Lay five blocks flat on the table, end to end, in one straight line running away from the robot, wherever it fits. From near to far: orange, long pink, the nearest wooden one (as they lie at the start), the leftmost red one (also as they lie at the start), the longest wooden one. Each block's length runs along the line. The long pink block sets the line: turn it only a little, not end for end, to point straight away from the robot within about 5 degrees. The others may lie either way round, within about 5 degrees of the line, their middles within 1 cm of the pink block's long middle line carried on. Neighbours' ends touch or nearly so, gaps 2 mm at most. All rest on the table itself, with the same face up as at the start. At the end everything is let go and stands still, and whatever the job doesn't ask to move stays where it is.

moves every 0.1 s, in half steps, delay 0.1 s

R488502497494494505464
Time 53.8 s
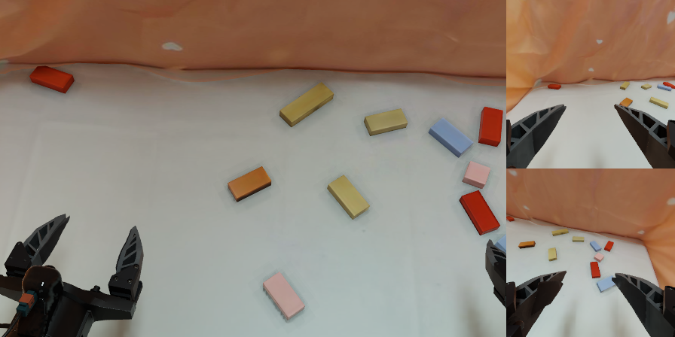C561 R578667316483558580597498523079e566653195 L456667321520528594598498480079e434641181

R477506497489490507464
R451510493479476514478
R424514488472466521500
R410518486468460518500
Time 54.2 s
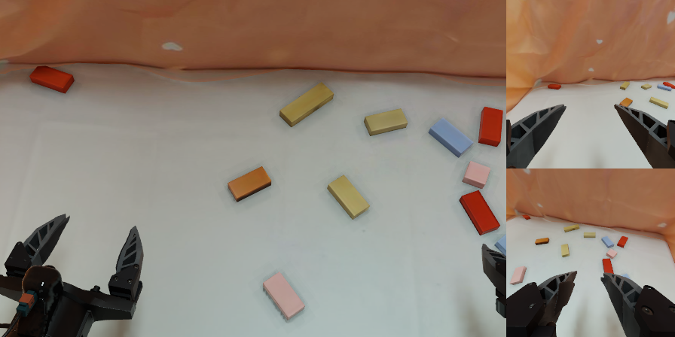C561 R570669314468564570594510534045e574652198 L456667321520528594598498480079e434641181

R400522485468456516500
R391528482466458504500
R378544470461454492500e688348612
R360558457457458479500e653354658
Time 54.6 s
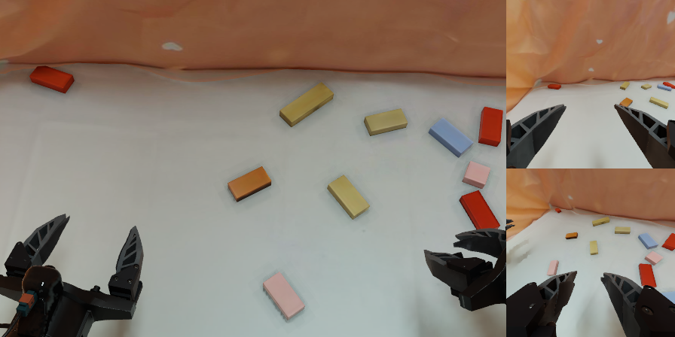C561 R552670314446569549581525553045e596641208 L456667321520528594598498480079e434641181

R364562457462464464500e601374696
R375564460470478449500e543408717
R379562463476488434500e480456732
R393564466486498429500e438492718
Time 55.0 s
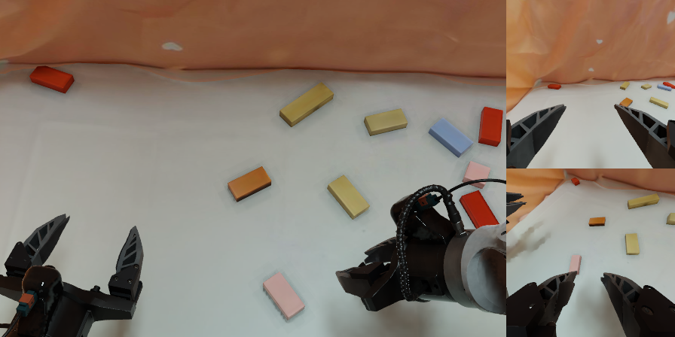C561 R528677310448581528575527561045e611627232 L456667321520528594598498480079e434641181

R399566465491502424500e402512714
R422562467494500432500e404508684
R444556470497498440500e413498653
R471538477499494456500e438490606
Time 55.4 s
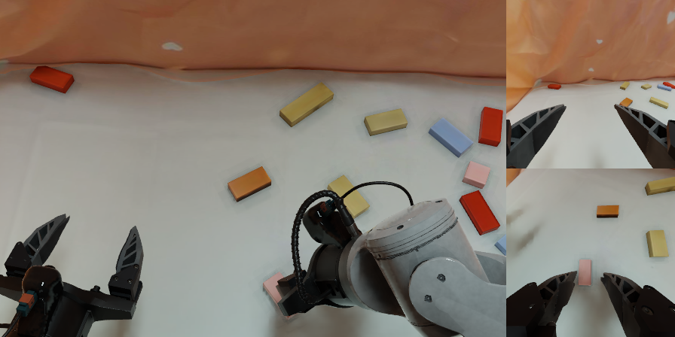C561 R514685308469592525582512556045e603629254 L456667321520528594598498480079e434641181

R489514491501494478500e470490554
R498500504503498494500
hold
hold
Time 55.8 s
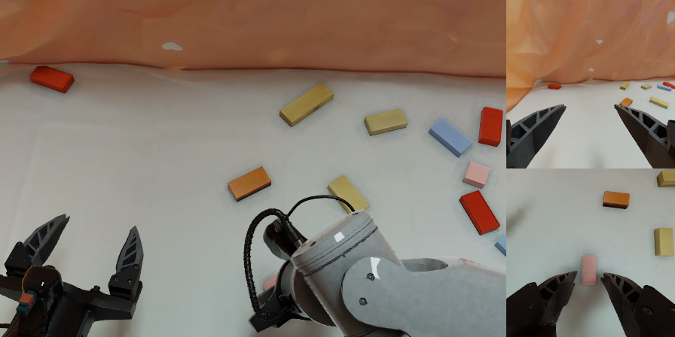C561 R512688306482595525581500558045e597628265 L456667321520528594598498480079e434641181

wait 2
R496516502
R494532505
R494540501
R494538501e496486517
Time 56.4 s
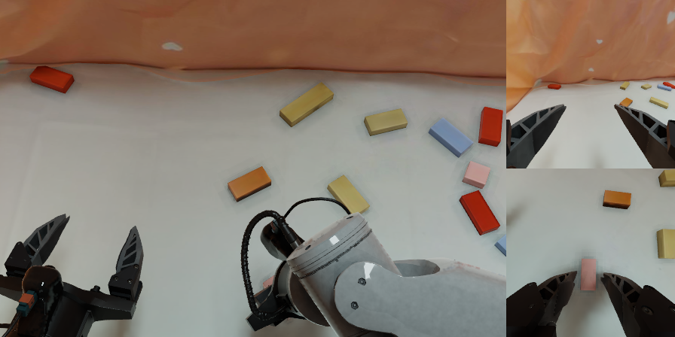C561 R511691308482595526581499558045e596629265 L456667321520528594598498480079e434641181

R494528501e499478522
R501518506
R500508504
R500504500
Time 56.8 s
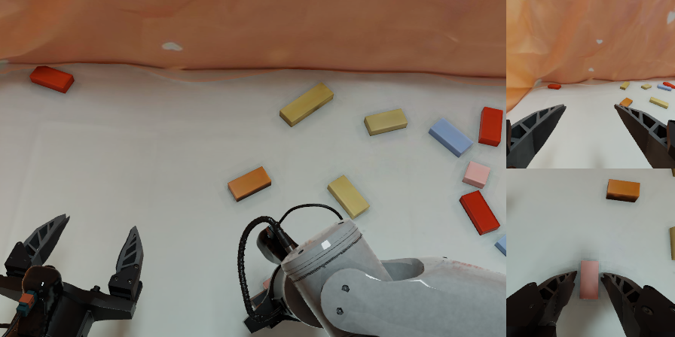C561 R510696308482595526581499558045e595627268 L456667321520528594598498480079e434641181

hold
hold
R500500498498500500460
R500502498498500500460
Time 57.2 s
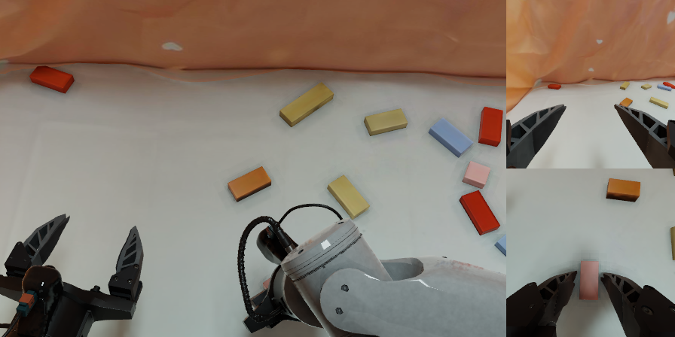C561 R510697308482595525581500558038e595627268 L456667321520528594598498480079e434641181

R500500500500500500469
R500500500500500500474
R500500500500500500474
R500500500500500500474
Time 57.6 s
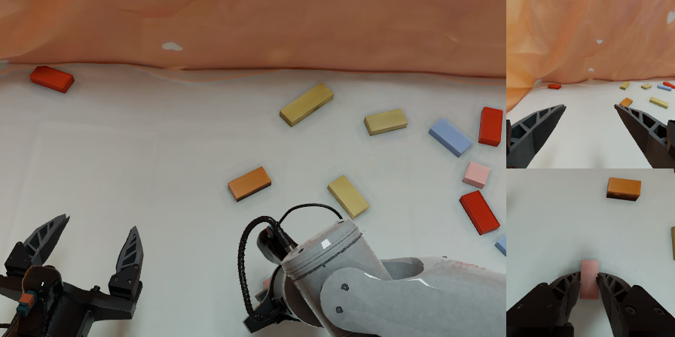C561 R510697308482595525581500558027e595627268 L456667321520528594598498480079e434641181

R498492502500506500490
R498484504500512500490
R497480510500528502490
R498482516502544502490e482498520
R496490517500550500490e475500525
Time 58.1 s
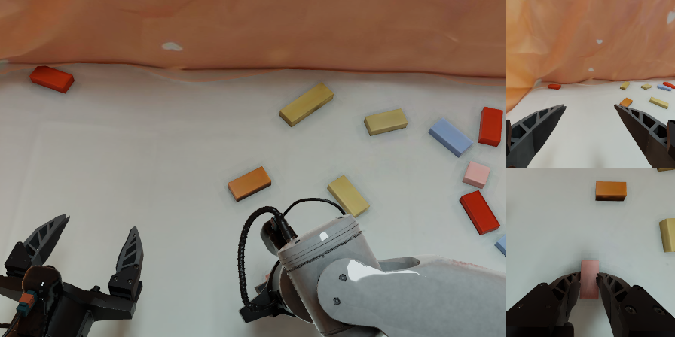C561 R510694309486595527590500544027e593628269 L456667321520528594598498480079e434641181

R496494519500550498490
R496496517500544500490
R495498513500538502490
R499502508500526500490e486484522
